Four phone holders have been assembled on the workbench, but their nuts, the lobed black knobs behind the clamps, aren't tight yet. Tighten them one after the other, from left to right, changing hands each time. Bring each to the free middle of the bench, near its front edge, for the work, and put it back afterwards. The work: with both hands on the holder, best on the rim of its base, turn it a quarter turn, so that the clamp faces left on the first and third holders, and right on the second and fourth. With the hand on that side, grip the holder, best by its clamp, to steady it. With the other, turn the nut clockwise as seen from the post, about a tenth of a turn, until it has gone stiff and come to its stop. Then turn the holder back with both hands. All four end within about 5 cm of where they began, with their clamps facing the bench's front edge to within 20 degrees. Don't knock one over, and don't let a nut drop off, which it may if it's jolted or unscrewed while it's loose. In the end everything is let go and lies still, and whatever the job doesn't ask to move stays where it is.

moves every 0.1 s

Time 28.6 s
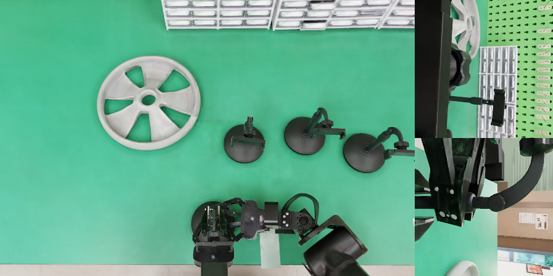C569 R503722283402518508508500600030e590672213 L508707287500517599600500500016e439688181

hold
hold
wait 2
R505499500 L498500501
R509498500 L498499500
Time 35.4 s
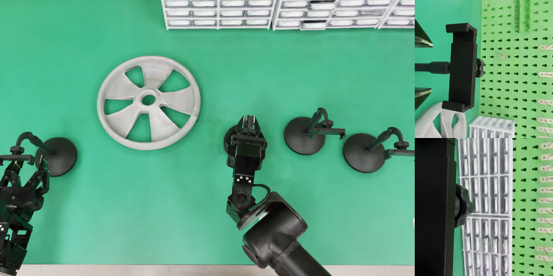C569 R530705341513518597599500486016e572673220 L401705317500517598600500500049e394663183

R500496501
R500497501
R500498501
hold
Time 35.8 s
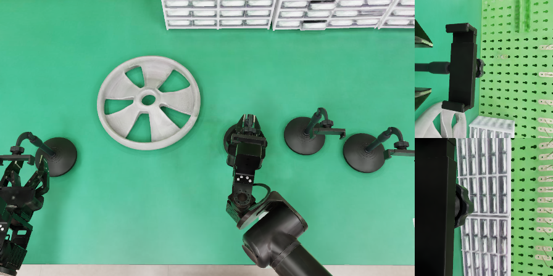C569 R530704341513517598599500486016e572673220 L401705317500517598600500500049e393662183

hold
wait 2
R499500494499499500490 L505501495500502500500
R498500489499498500490 L510502491500505500500
R492502474500497500490 L523506480500513499500
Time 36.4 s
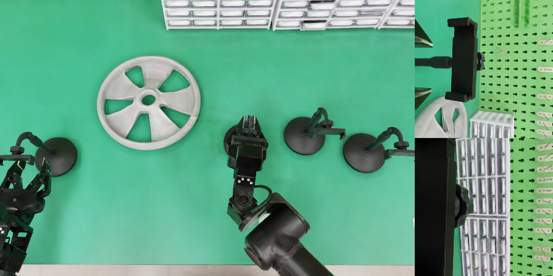C569 R530703339512517598599500488016e575673218 L404705314507517598600500493049e393661182

R488505462500496500490 L533508471500519500500
R480506451499495500490 L545512466499524500500
R478506445499495499490 L556513465498528500500
R473505442499495500490 L562514470499529501500
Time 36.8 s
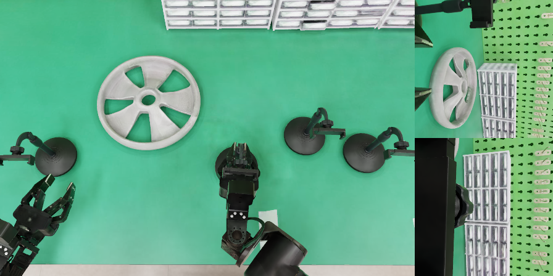C569 R523704320507517598600500493016e582677209 L424708302541517589591500458049e390659179

R473506441499496500490 L565512476500529501500
R473506442499496500490 L566511481499529500500
R473506442499495500490 L566509484500529500500
R476507449499496500490 L566509484500530500500
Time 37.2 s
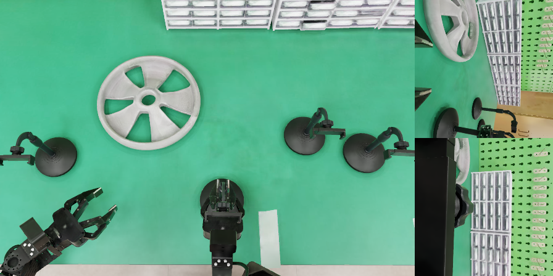C569 R513705299502517599600499498016e584680201 L451712292575518563564500423049e394663184

R479508455499497501490 L566509484500530499500
R486508469 L565508485500529500500e527522528
R490508479 L567508485500529500500
R495506490 L562506489500524499500
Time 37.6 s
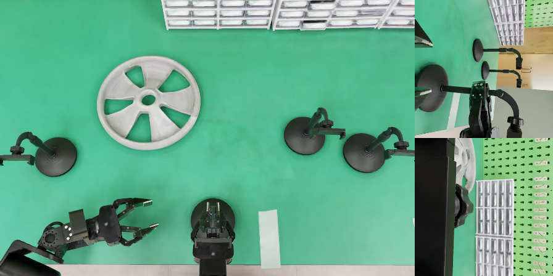C569 R508707288500517599600500500016e584682196 L478715285595517526527500404049e405671195

R497507495 L557507492500521500500
R499505498 L545507494500514500500
R498504498 L536505498500508500500
R498504498 L522505498500504500500
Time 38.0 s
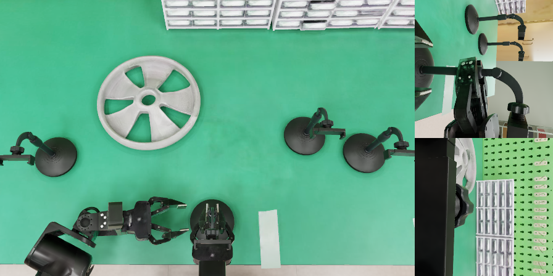C569 R508708288501516599600500499016e583683196 L495717283598517510510500400049e414675204

R499504498 L514503499
R499504497 L505503499
R499504497 L502502499
R499504498 L501502499
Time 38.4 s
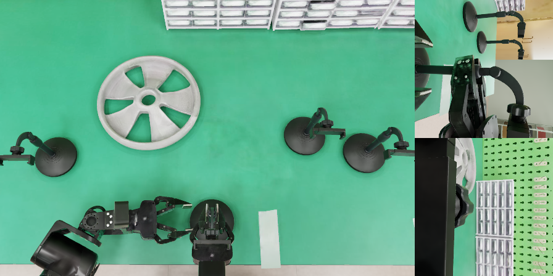C569 R508708288500516599600501499016e583683196 L497718283598517509509500400049e416675205

R499503498 L501502498
R500503498 L501502498
R500503498 L501502498
R500503498 L501502498
R500503498
R500503498
R500503498
R500503498 L505501500
R500503498 L510502500
R500503498 L521503502
R500503498 L529504503
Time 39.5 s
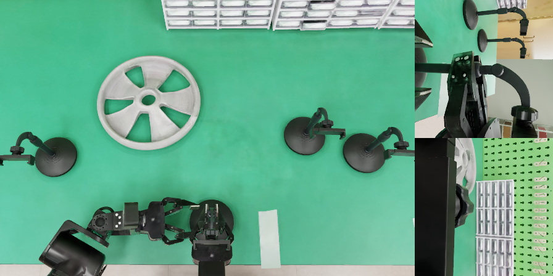C569 R507708288500516599600501500016e583683196 L503719282598517509509500400049e419677205

R500503498 L529503503
R500503498 L525503503
R500503498 L516502503
R500503498 L510501502
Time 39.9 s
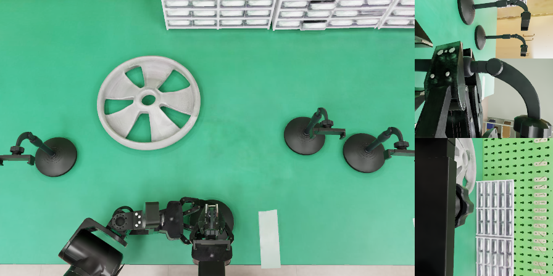C569 R507708288500516599600501500016e583683196 L512720283598517508509500400049e424678207

R500503498 L503501502500500500460
R500503498 L501499502500500500460
R500503499 L500499501500500500468
R500503499 L500499501500500500487
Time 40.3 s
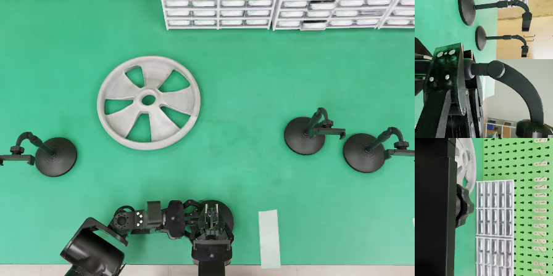C569 R507708288500516599600501500016e583683195 L512721283598517509509500400016e425678208

R500503499 L500499500500500500491
R500503499 L500499500500500500491
R500503499 L500499500500500500491
R500501499499499499490 L500498500
R500500499 L500497500
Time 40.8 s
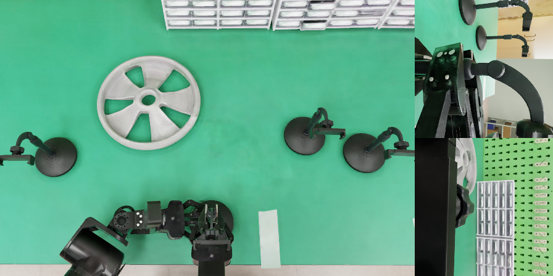C569 R507708288500517599600500500016e584682196 L512721283598518508509500400016e424678207

R499498499499493499490 L501495501500494500490
R499496500500488500490 L500494503500488500490
R497496499501479500490 L500494503501480499490
R496496498501473500490 L499494504501473499490
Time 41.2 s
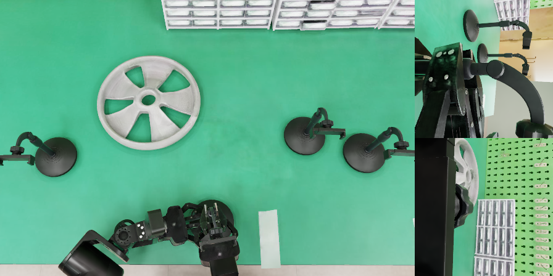C569 R507707288478518596597500522016e593678197 L512721284593519530531500405016e420680199

R496496496500469499490 L498494502501469499490
R496496496501467499490 L497494502501467499490
R496496497501466500490 L497495502501467499490
R498498497501466500490 L498496502500467498490
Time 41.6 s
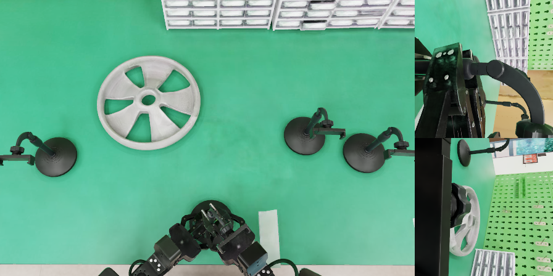C569 R504707286435518574576501566016e607668201 L511720286569519570571501430016e422683183

R498497498501467500490 L498495502500467498490e535514464
R499497498501467500490 L497495502500466498490e542513469
R498497498502467500490 L497495502501466498490
R499498499502467499490e486497522 L497496502501467498490
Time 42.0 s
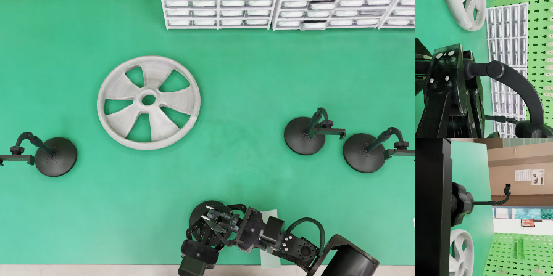C569 R504707284410517540541501591016e610663207 L509720287533518593594501466016e436688172

R499500500501470499490e479501523 L497498501500470498490
R499499501501474500490 L497497502500472499490e537503508
R500501503501483500490 L499499502501481499490e519502516
R501502505501490500490 L501499504502489500490
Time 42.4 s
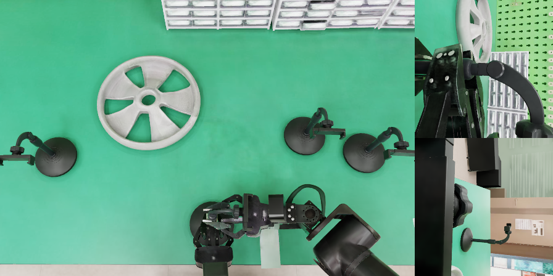C569 R503708282401517502502501600016e600664216 L507721287494518598600500506016e451689173

R500502504501496500490 L501500502501495500490
R500503504 L501500501e492501514
R500502503 Le489501513
R501502503 L503500500
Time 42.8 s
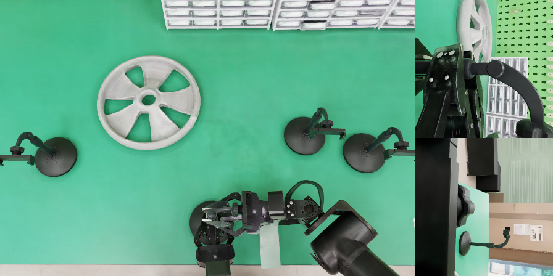C569 R503708283401516499499500600016e598664218 L507721287491518598600500510016e450690176

R502502502 L503500500
R502502502 L503500500
R501502502 L502500500
R501502502 L502500499
R501502502 L502500499
R501502502 L502500500
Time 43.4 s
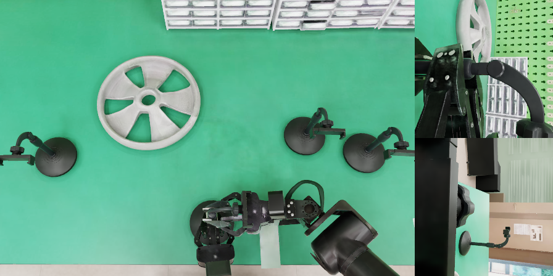C569 R503708283401516500500500600016e598664218 L507721287491517598600500510016e451690177

R501502502500500498517 L502500500500501500517
R501502502500500498517 L502500499500501500517
R501500502501500499514 L501500499500500500514
R501498502 L498500500500499500505
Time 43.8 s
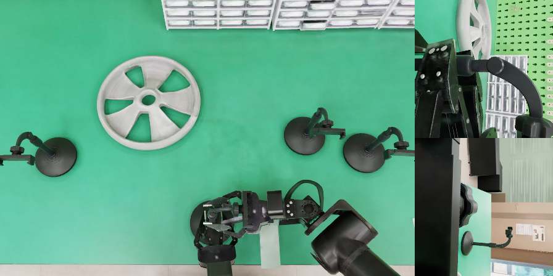C569 R503709283402518500500500600032e598664218 L508721287492517598600500509031e451690177

hold
hold
hold
R505499500500500500540 L500499495500500500511
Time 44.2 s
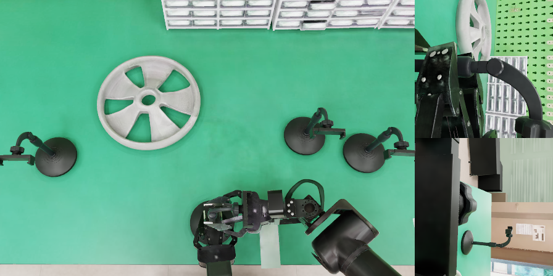C569 R504708283402518500500500600037e599664218 L508720287491517598600500509033e450689177

R509498500500500500540 L501498490500500500511
R522494500500500501540 L502493482500505500508e476499498
R531490500500500501534 L501488476500509500500e463497496
R540487501500500500523 L498475480501519501500
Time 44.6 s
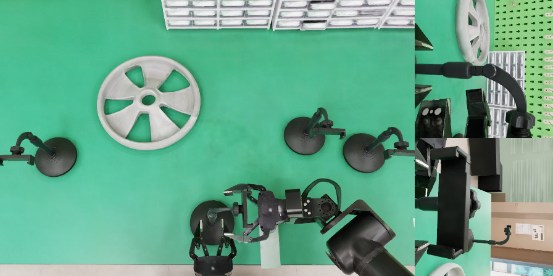C569 R511707283402518500500500600085e603662216 L507718281497517598600500503042e442689176

R541483500499500501511 L498467484500528500500
R535475501499501503500 L491460493500534500500
R528468501499501504500 L488455499501538500500
R518467500498500504500 L485452507502539500500
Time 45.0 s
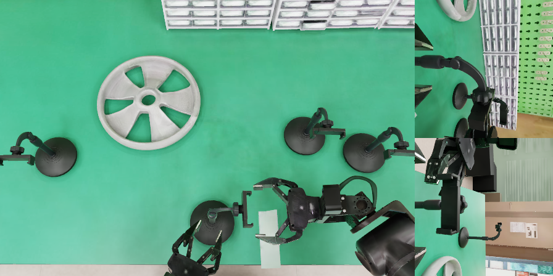C569 R526696283401514500500502600096e613656212 L507702276551519584586497448042e410676181

R512469500498500504500 L486454509501538500500
R505479499 L489459513497537498500
R503489500 L491465515493536497500
R501495500 L493475519487534499500
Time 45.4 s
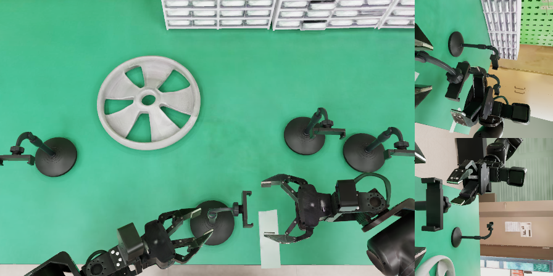C569 R529689283401511500500504600096e616653211 L504689277589522540543485411042e396661196

R500496500e499503497 L496480521483532500500
R500498500e499504497 L502481522484528502500
L507486519485526504500
R498500498 L514491513489519503500
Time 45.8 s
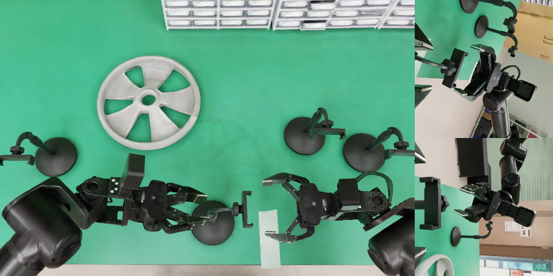C569 R529688283401511500500503600096e616654210 L506684283595529495506463407042e403658216

L518496510494511503500
L517502502497506502500
L513502501
L506503500
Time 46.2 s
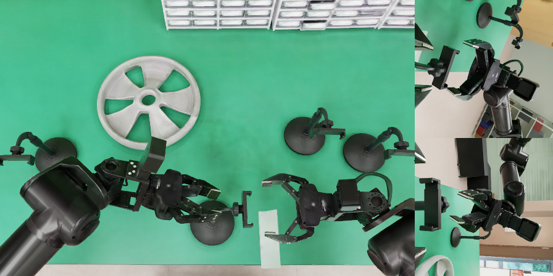C569 R529688283401511500500504600096e616654210 L511684284594531486500460408042e409657224

L502502500
hold
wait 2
R497501500 L503502499
R493501500 L506502499
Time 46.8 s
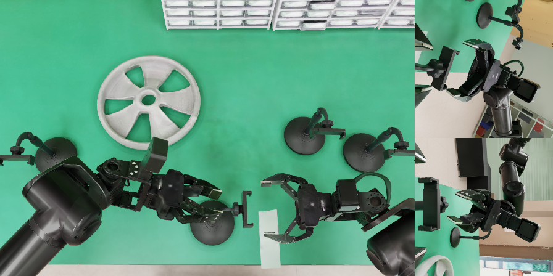C569 R528688283401511500500503600096e616654210 L512685284594531486500460408042e410657224

R486502499 L512504497
R481502498 L516506497
R484502497 L515506496
R491501498 L512506496499499500500
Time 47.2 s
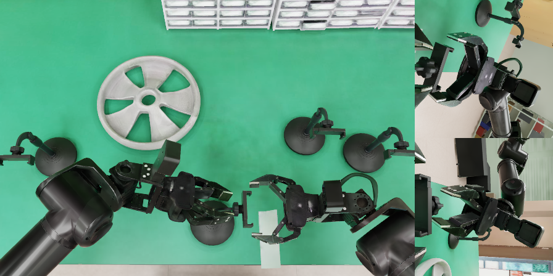C569 R523689283401511500500504600096e614655211 L517686283594531486500460408042e413659225

R497501500500499500465 L508504498
R498500500500499500465 L505502497
R500500501500500500472 L502500498500501500472
R501500501500500500487 L501501498500500500472
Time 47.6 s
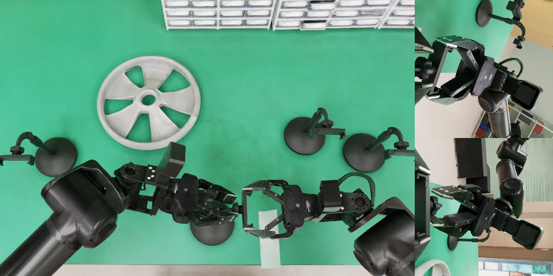C569 R521689283401510499499504600073e613656212 L519687283594531487501460409035e414660225

R501500501500500500487 L501500499500500500479
R501500501500500500487 L501500499500500500488
R500500500 L500500499499500500488
L500500499499500500488
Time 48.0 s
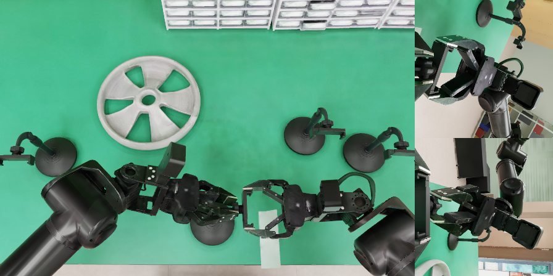C569 R522689283401510499499504600073e613656212 L519687283594532487501459409027e414660225

hold
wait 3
L500500500504500500490
L500500500508500500490
L500500499516500500490
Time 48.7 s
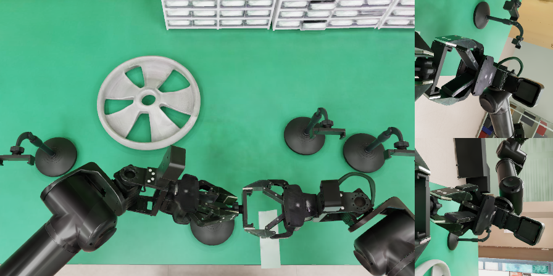C569 R522689283401510499500504600073e613656212 L519687283594533490501468405027e413660224

L500500499523500500490
L500500498526501500490
L500500499527501500490
L500500499525500500490
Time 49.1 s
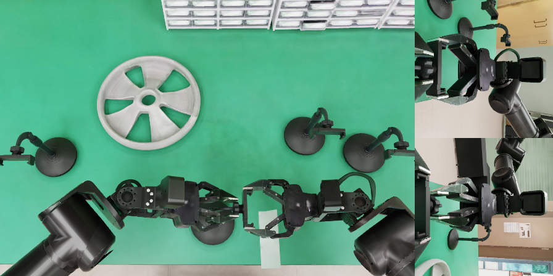C569 R522689283401510499500504600073e613656212 L519687283594534500500500400027e409661219

L500500499524499500490
L500500499520500500490
L500500499516500500490
L499501500514500501490
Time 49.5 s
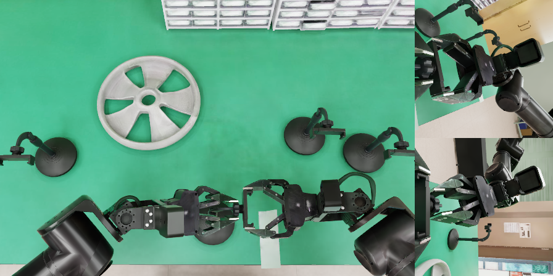C569 R522689283401510499500504600073e613656212 L520687283594532510500529404027e406662216

L499501500512500501490
L499501500508499500490
L499501501506499500490
L499501501503500501490
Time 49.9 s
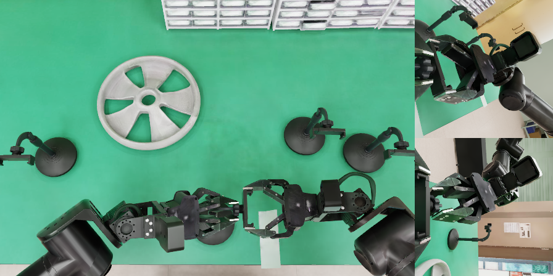C569 R522689283401510499500504600073e613656212 L520687282594531515501542409026e406662214

hold
hold
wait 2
L500501501503500500490
L500501501506500500490
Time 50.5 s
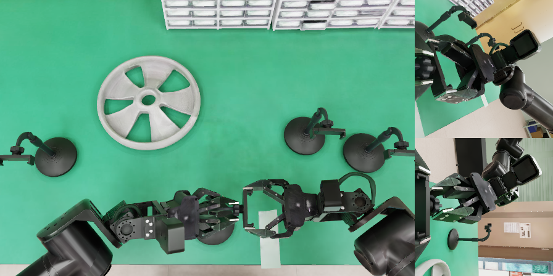C569 R522689283401510499500504600073e613656212 L520687282594531515500543410026e406662214

L499501501510499500490
L499501501512499500490
L499501501512500500490
L499501501512500500490
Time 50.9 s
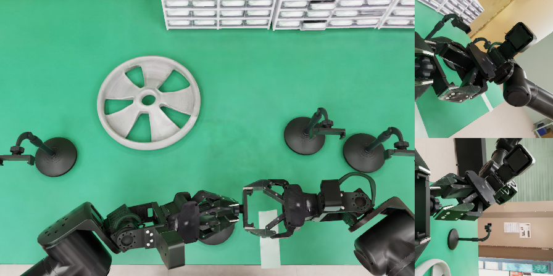C569 R522689283401510499500504600073e613656212 L520687282594528520500559419027e405663213

L499501501508499500490
L499500501505499500490
hold
hold
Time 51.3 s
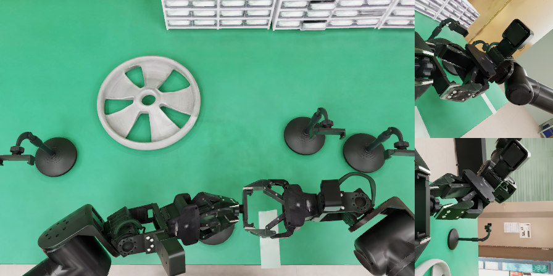C569 R522689283401510499500504600073e613656212 L520687282594526522500564423027e405663213

hold
hold
R500500500500500500514 L499500501500500500514
R500500500500500500514 L499500501500500500513
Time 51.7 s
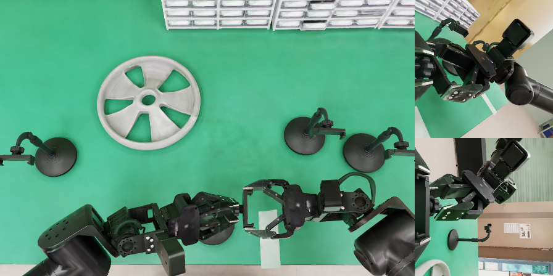C569 R522689283401510499499504600074e613656212 L520687282594526522500564423028e405663213

R500500501500500500512 L499500501500500500510
R501501502
R502501502
R502501502
R501501502
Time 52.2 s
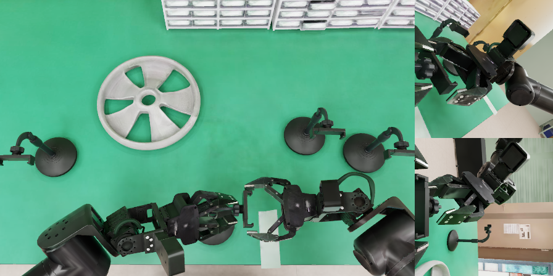C569 R521689282401510499499504600086e613656212 L519687283594526522500564423038e405663213

R504500501 L497499499498500500500
R507499501 L493497498496500500500
R512503501501500499509 L485495497489500499512
R514507501501500499509 L480493497482500499512
